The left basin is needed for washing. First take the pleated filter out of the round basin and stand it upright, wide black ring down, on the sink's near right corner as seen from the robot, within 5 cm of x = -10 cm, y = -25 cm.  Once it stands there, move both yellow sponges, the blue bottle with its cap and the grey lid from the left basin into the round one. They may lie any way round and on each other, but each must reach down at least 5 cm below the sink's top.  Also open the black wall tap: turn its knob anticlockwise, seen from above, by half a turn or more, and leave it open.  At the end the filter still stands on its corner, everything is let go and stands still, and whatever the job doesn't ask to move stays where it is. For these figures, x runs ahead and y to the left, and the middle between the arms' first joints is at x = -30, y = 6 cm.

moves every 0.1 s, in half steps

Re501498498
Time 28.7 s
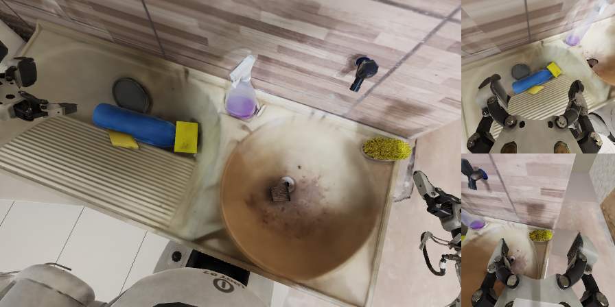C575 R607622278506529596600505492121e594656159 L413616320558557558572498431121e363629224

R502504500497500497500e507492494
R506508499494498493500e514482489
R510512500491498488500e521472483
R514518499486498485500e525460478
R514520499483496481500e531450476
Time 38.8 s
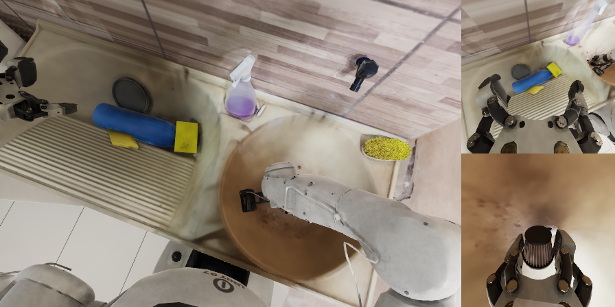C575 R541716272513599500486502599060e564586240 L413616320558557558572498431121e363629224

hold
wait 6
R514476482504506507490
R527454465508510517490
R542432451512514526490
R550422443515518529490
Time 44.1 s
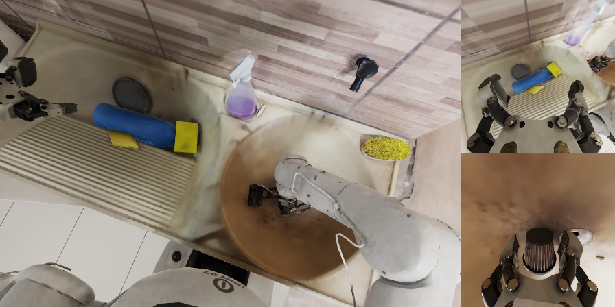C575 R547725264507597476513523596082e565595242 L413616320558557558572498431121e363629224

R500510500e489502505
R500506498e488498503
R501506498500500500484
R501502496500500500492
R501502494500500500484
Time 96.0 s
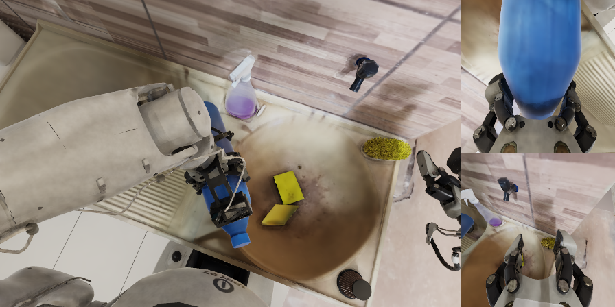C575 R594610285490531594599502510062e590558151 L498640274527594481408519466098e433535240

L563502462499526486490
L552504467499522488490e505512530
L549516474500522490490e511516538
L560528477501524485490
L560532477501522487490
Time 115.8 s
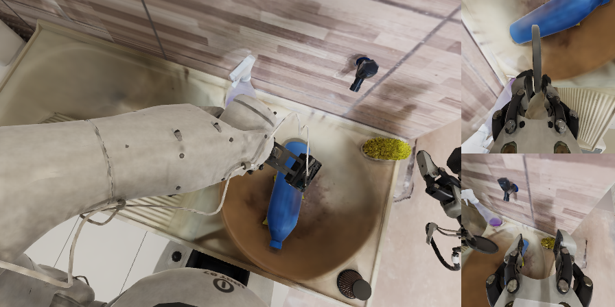C575 R594610285490531594599502510062e590558151 L522647288527596507441522423013e446543253

L555532479504538499490e528534541
L555534481504538499490e526538541
L558536478501540498490
L557536480503540497490
L555536479504538499490
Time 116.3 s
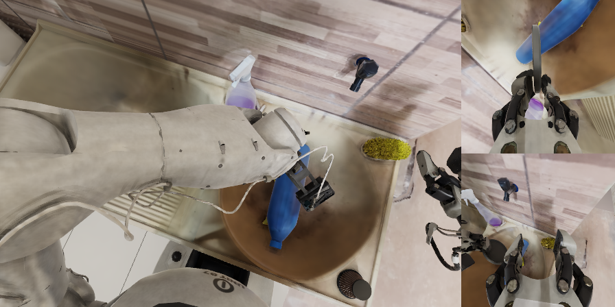C575 R594610285490531594599502510062e590558151 L535655284529596502420526446013e453551261

L555536479504538499490
L557536480503538497490
L555536481503538497490
L555538481504538499490
L555540481506538499490
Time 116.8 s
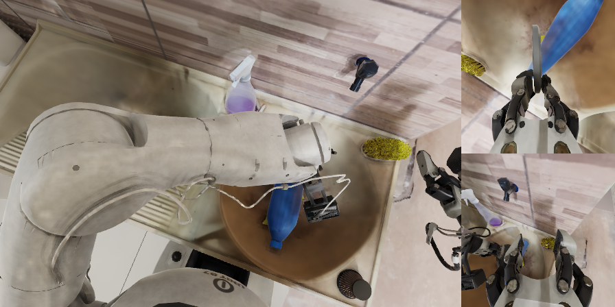C575 R594610285490531594599502510062e590558151 L550663280530595496407529479013e463562266

L551546482505536495490
L545552481504536493490e529558518
L535560483506534492490e522562522
L532564480504532491490
L526570479504530489490
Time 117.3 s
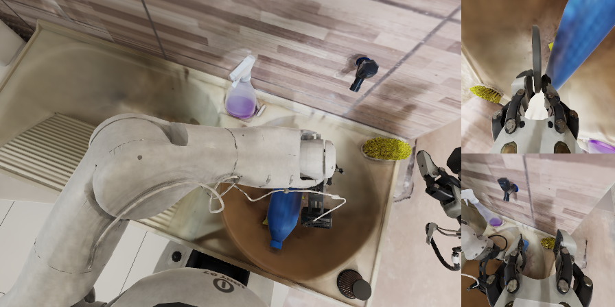C575 R594610285490531594599502510062e590558151 L562677275536593491408537515013e471577269

L519574485505528488490
L508552492503518495490e504548516
L506544492503516497490e500548516
L517544492502518491490
L508546492501512494490
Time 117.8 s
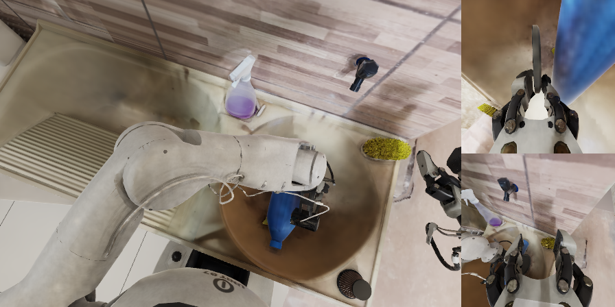C575 R594610285490531594599502510062e590558151 L565690272540591487415542533013e474588272

L499540496
L498520500
L500508502
L500504502500500500516
L498504500500500500516
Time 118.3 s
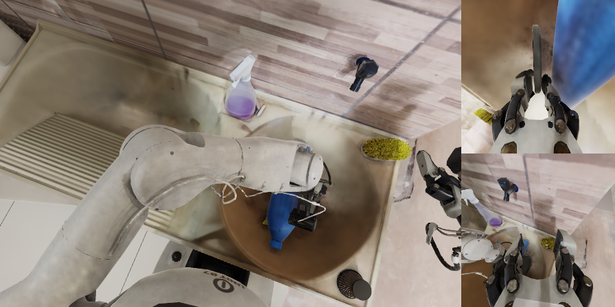C575 R594610285490531594599502510062e590558151 L566694272540590486416543533020e474591272

L498504500500500502513
hold
hold
hold
hold
L490482502
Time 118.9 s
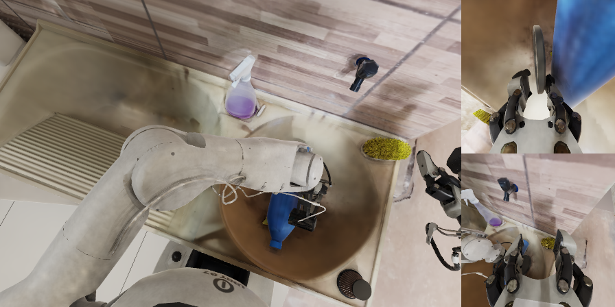C575 R594610285490531594599502510062e590558151 L565694272540591487415542533027e474590272

L483462506
L478440511e459460520
L476430512e453456519
L474416510
L470408511
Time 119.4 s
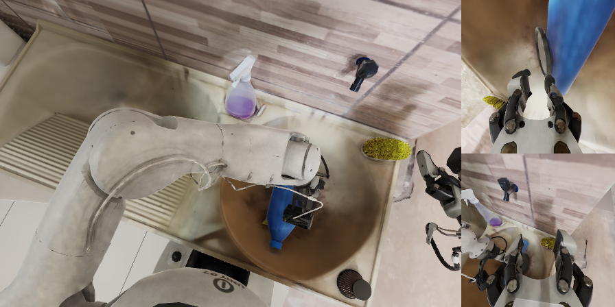C575 R594610285490531594599502510062e590558151 L559681274539591487415541533027e466581275

L474418512
L478432511
L489462505
L499484502
L501496498
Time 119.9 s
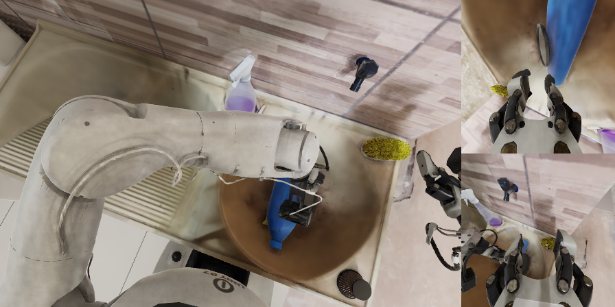C575 R594610285490531594599502510062e590558151 L554668276539591487415541533027e460572275

L501496498
L501496498
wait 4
R479494517504508499500 L470492505499494504500
R457488537506516501500 L441484510500488510500
R453494528502508501500 L457486510501492506500
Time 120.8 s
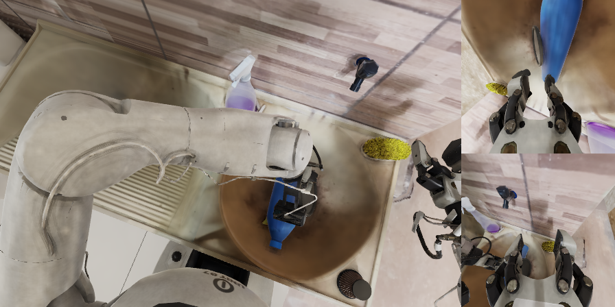C575 R590608289497529596600502503062e590557155 L548666277537592488412539529027e455569275

R453496528502506500500 L455488511499492506506
R452490538506514499500 L439486512498486511506
R435490546506514499500 L428480519499484515500
R452498530502506500500 L455488511500492508500
R454498530502506500500 L455488511497490507510
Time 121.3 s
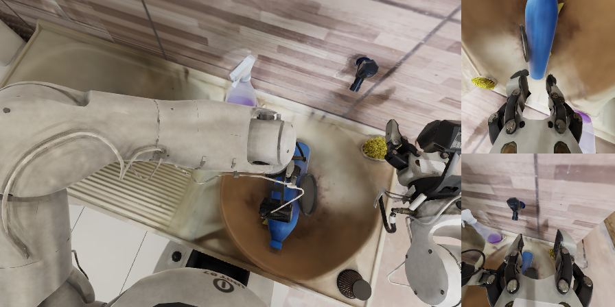C575 R580605297506525597600502493062e590554164 L536663279531595490408532521033e448563274

R453490538506514499500 L439484510496486511510
R435488546506514499500 L428480519499484513507
R454496531502508500500 L456488513500490508500
R459496534502506500500 L456488513498490509515e487470478
R465490543504514499500 L439484512496486511515e481462472
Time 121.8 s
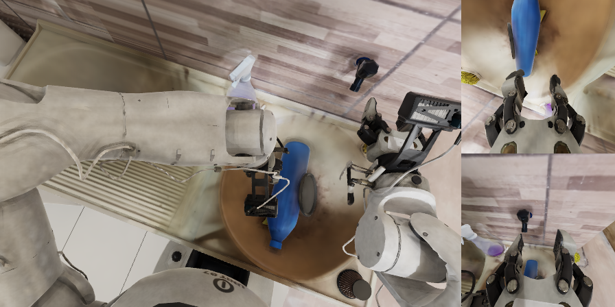C575 R571602307521521596598502479062e586550181 L521659281523597489403524508051e440557272

R451490553506514499500 L427480519497484513509
R463496535504508499500 L451488512498490509500
R481500531502506500500 L455488511498488509517
R497498538502510500500 L441484510496486511517e486468468
R495496547500510500500e452488548 L428480517495484512511e484462461
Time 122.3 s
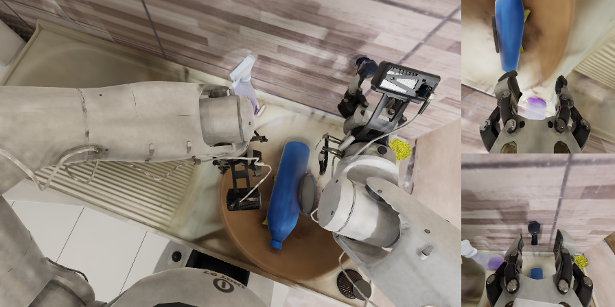C575 R566601316529518594595502470062e581550195 L509655283516598487401516497071e434551267

R495498530500506500500e456484529 L452488515498490509500
R503496528501506498500 L452488513498488509517
R511500530500508500500 L443484511496486511517e493476469
R509502531500508500500 L444484513496486511511e499472463
R506500525e470496521 L452488513500490510500
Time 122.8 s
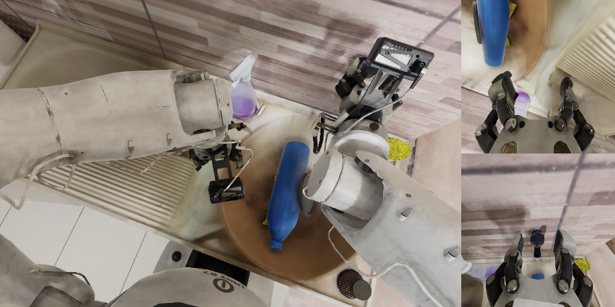C575 R566601324535518592593503464062e573548203 L494651286508598485401506485089e432545259

R502500516e470492511 L471494509499494506500
R505498505 L477494506499494504511e514484474
R504498501 L475494508499494504511e521480468
L472494511501494506507
L477496507501496504500
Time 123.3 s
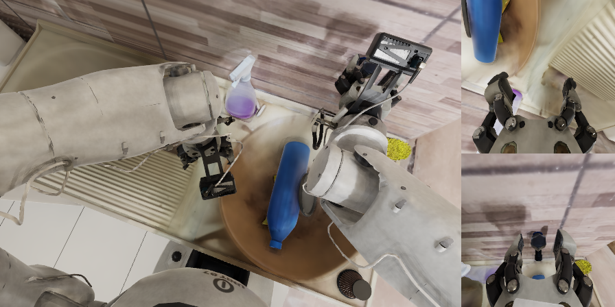C575 R567601325535518592593502464062e570547204 L489649287506599484402503480099e434542255

Re484494500 L482496504499496504500
Re482492500 L485496506e525488478
L487498507e532488472
L483498508503496503500
L487498505
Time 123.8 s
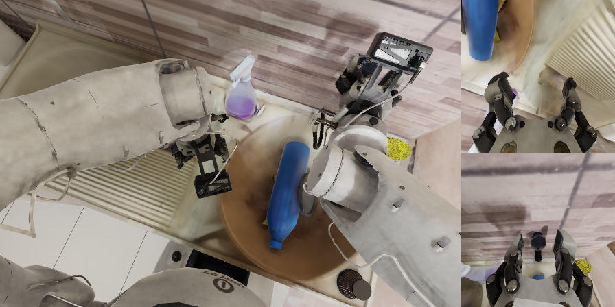C575 R567601325536517592593502464062e568547204 L485648288505598483403501478099e437540251

L489498505499498504500
R500500500500502500492 L491500504e518496490
R500500500500502500492 L497500505e516496490
R498498500500500500484 L497500505
R498500500500500500484 L499500504
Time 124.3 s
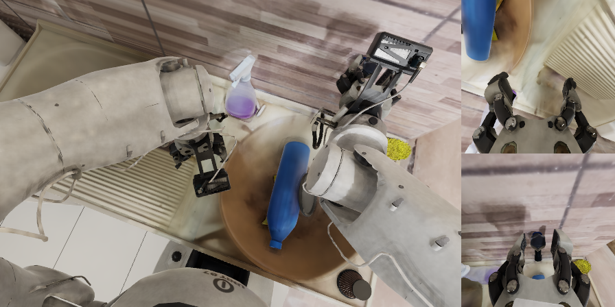C575 R567601325536518592593502463047e568546204 L484648288503598482403499477099e439539250

R500500500500500500484
R500500500500500500484
R500500500500500500484
R500500500500500500485
R502500500500500500486
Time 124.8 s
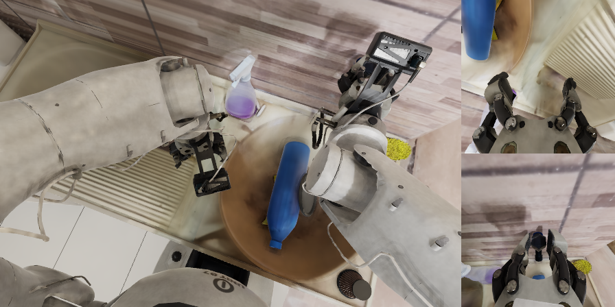C575 R567601326536518592593502463032e567546204 L484648288503598483403499477099e439539250

R502500500500500500492
R500500500500500500492
R500500500500500500492
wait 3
R500500500500490500490
R498500500500480500490
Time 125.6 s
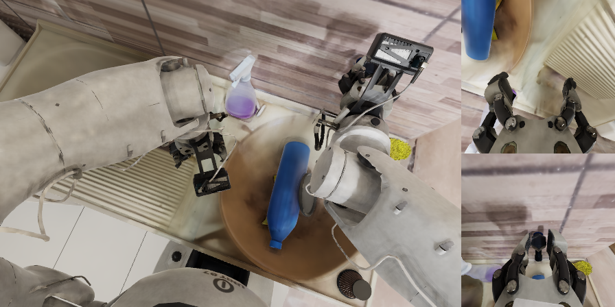C575 R567601326531518593595502468032e569546202 L484648288503598483403499477099e439539250

R498500500500470500490
R498500500500466500490
R498500500500464500490
R498500499500464500490
R498500499500464502490
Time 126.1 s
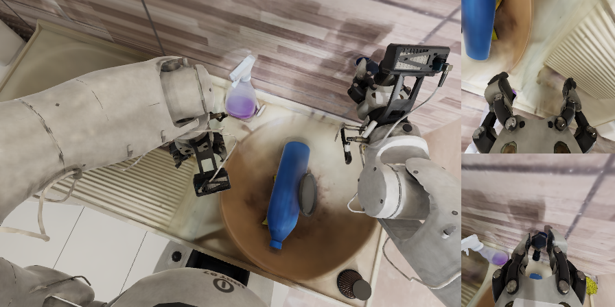C575 R565601326500517598600502499032e577548196 L484648288503598483403499477099e439539250

R498500499500464502490
R498500499500464500490
R498500499500464500490
R498500499500464500490
R498500499499464502490
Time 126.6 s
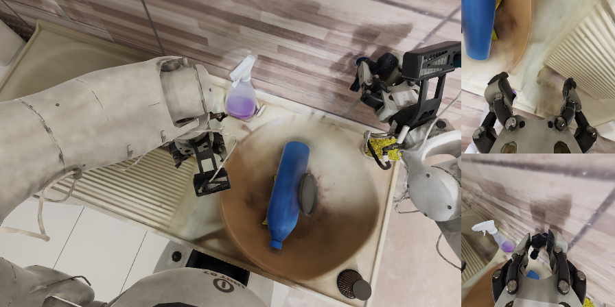C575 R563601325468518593595502532032e585552194 L484648288503598483403499477099e439539250

R498500499499464502490
R498500499500464502490
R498500499500464500490
R498500499500464500490
R498500499500468502490
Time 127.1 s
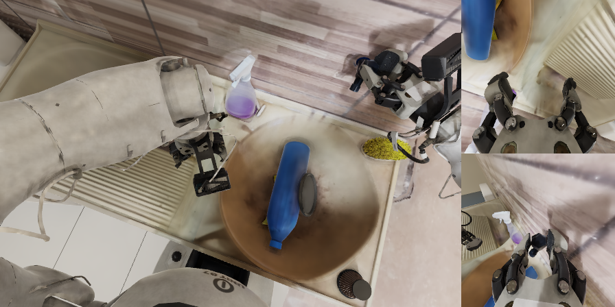C575 R562601324440518578580502561032e591559199 L484648288503598483403499477099e439539250

R498500499500472502490
R500500498500484502490e517526512
Re513514501
R500500500500500500519
R500500500498500500519
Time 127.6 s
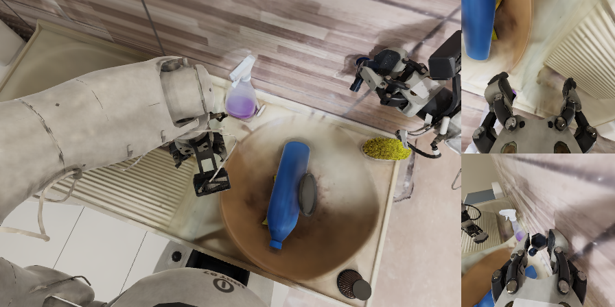C575 R562601324433518572574502568041e593563202 L484648288503598483403499477099e439539250

R498500500498500500514
hold
hold
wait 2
R500500500500510500500
R502500501500522500500
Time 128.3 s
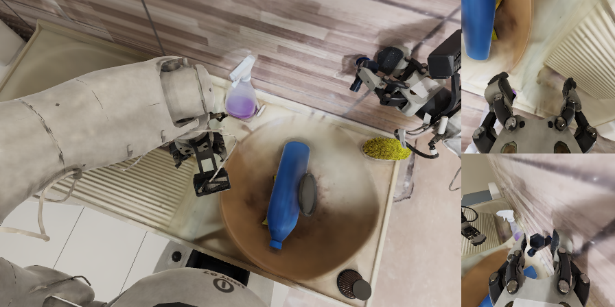C575 R562601324436518574576502565049e593563202 L484648288503598483403499477099e439539250

R499500496500528500500
R499500496500534500500e495476462
R497500497500536500506e492476465
R491496496500534502506
R491496496500534502505
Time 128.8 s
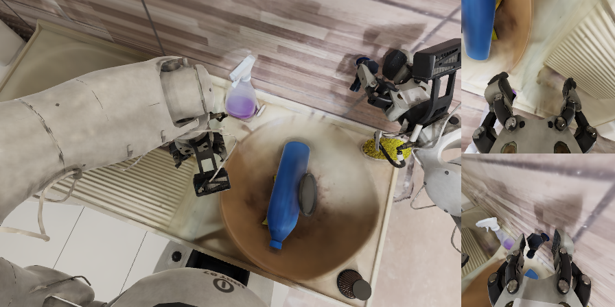C575 R565601326466517592594502534055e589556194 L484648288503598483403499477099e439539250

R491498496500534500500
R491500496500532500500
R489498496500532500500
R491498498500534500500
R489498498500534500500
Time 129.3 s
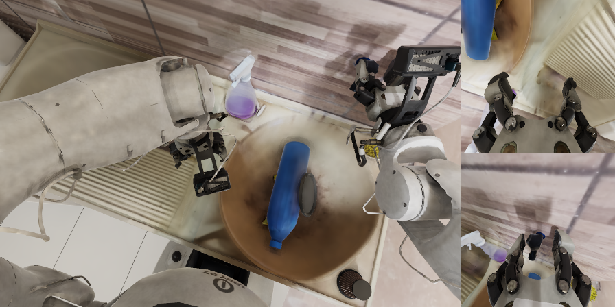C575 R567601326499517598600502500056e583551194 L484648288503598483403499477099e439539250

R489500498500534500500
R489500498500534500500
R490504500500534500496
R490504500500532500500
R488502503498528500491
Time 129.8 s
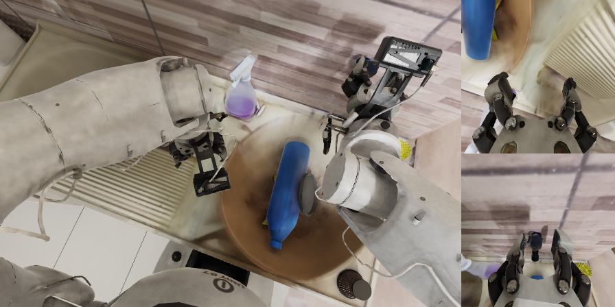C575 R568601325529517594595502470053e576549201 L484648288503598483403499477099e439539250

R490500502500524500493
R493500504500512500500
R493504504e485496506
R498500500500500500492e488494501
R500498500500500500492
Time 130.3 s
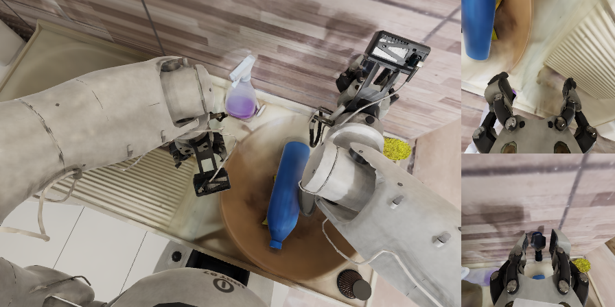C575 R567601325539518591592502460042e571549205 L484648288503598483403499477099e439539250

R500500500500500500484
R500500500500500500484
R502500500500500500484
R504500499500502500486
R504500499500502500492
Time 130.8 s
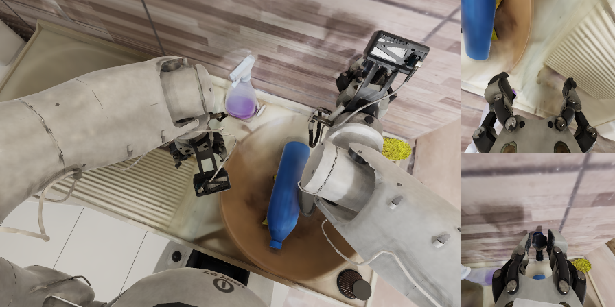C575 R566601325538518591592502461032e571548205 L484648288503598483403499477099e439539250

R504500499500502500492
R502500500500490500492
R502500500500478500490
R500500500500470500490
R500500500500466500490
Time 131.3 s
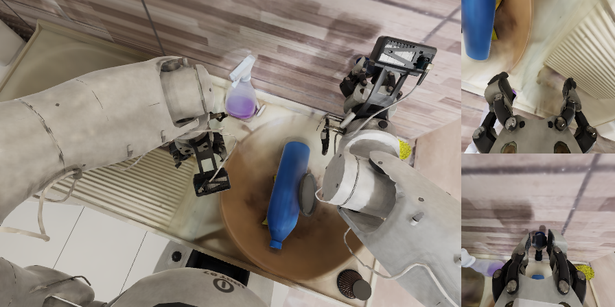C575 R566601326522518596597502477032e576549200 L484648288503598483403499477099e439539250

R500500500500464500490
R500500500500464500490
R500500500500464500490
R500500500500464500490
R500500500500464500490
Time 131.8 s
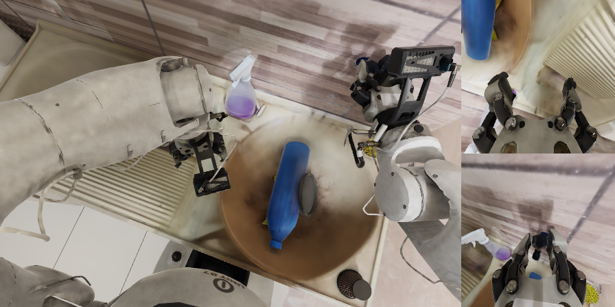C575 R564601325489517598599502511032e584551194 L484648288503598483403499477099e439539250

R500500500498464500490
R500500500499464502490
R500500500500464502490
R500500500500464500490
R500500500500464500490
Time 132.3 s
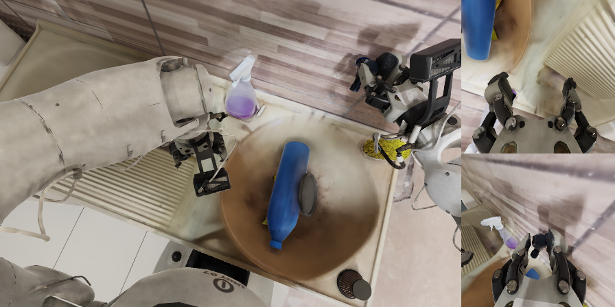C575 R562601324457518588590502544032e590557194 L484648288503598483403499477099e439539250

R500500500500464500490
R500500500500464500490
R500500500500468500490
R500500500500472502490
R500500500500484502490
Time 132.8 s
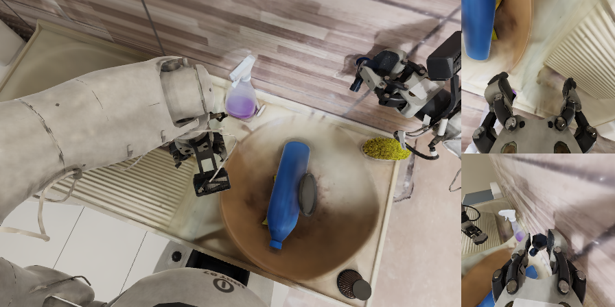C575 R561601323434518573574502567032e594563201 L484648288503598483403499477099e439539250

hold
R500500502500500500519
R500500502500500500519
R500500500500500500514e508506498
Re507506496
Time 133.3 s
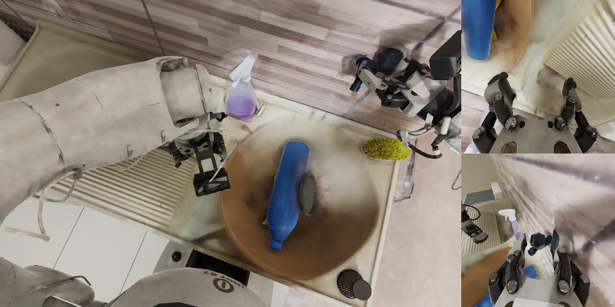C575 R562601324433517573574502567049e594564202 L484648288503598483403499477099e439539250

R496498499
R494500499
hold
hold
hold
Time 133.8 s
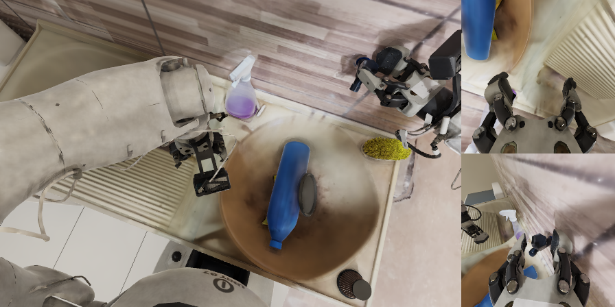C575 R562601324433517572574502568049e594564201 L484648288503598483403499477099e439539250

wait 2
R502500501500510500500
R502502501500520500500
R501498498500530500500
R501498498500536500500
R499498494500534500506
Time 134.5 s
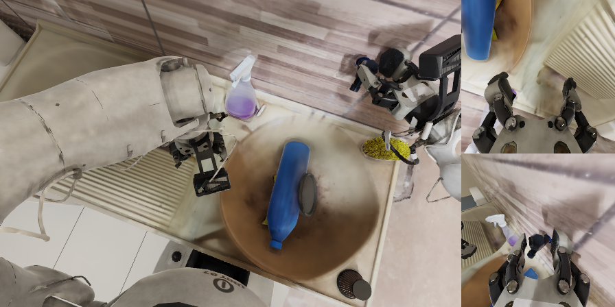C575 R563601325450517585587502550049e593560196 L484648288503598483403499477099e439539250

R497498495498534500506
R497498497500536500500
R495498497500534498500
R493498497500534500500
R495494497500534500500
